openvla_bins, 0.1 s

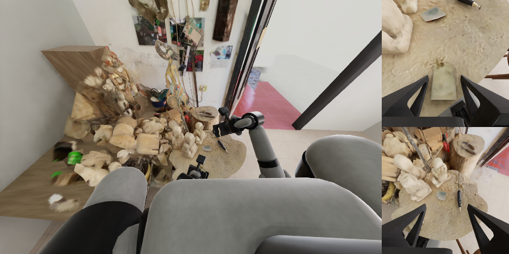R 175 17 627, -21 17 96, 94 -25 25, 89. L 58 278 653, 35 21 91, 88 26 -39, 69. Base. Camera 709, 0 -70 -72

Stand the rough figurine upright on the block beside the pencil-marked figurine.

128 128 128 128 128 128 253 125 120 118 126 131 131 197 128 128 128
